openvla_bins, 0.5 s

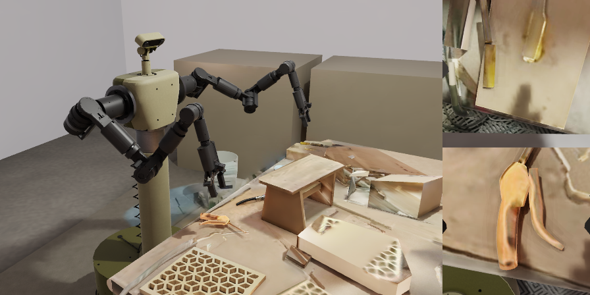R -9 178 1661, 25 94 22, -38 31 -87, 78. L 480 -127 2327, 33 92 21, -35 32 -88, 78. Base. Camera 876, 0 -94 -34

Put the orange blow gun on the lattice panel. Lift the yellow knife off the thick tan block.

128 128 128 128 128 128 255 128 128 128 128 128 128 255 147 122 128
